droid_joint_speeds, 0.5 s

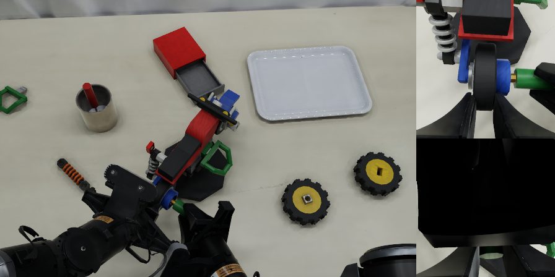R joints 89 112 -35 71 -59 -73, 197 22 80, 83 38 -40, 54 -39 75, 19. L joints -54 81 -23 -80 -14 62, 209 87 92, 54 -35 -76, -56 -83 -2, 18. Camera -6 20 737, 47 -5 -88, -4 -100 4

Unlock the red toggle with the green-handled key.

[0.10, -0.38, 0.41, -0.13, 0.08, 0.33, 1.00, 0.00, 0.00, -0.01, -0.02, 0.00, 0.02, 1.00]
